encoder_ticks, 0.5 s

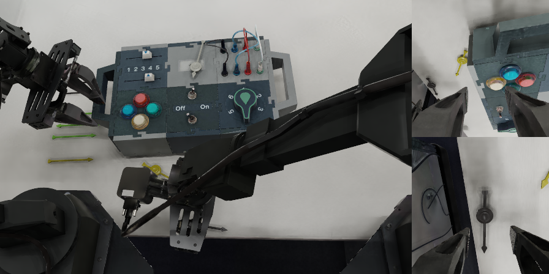R joints 79 23 29 1 31 -3, 58 86 60, 0 15 -99, 99 -13 -2, 40. L joints 13 -8 51 -27 60 -53, 218 258 147, -6 -41 -91, 99 -14 0, 39. Camera -105 6 706, 44 9 -90, 3 -100 -8
2951,2306,2375,2062,2398,2015,40,2199,1953,2626,1741,2731,1447,39

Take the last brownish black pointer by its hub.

2959,2310,2373,2059,2380,2027,40,2199,1953,2626,1741,2731,1447,40
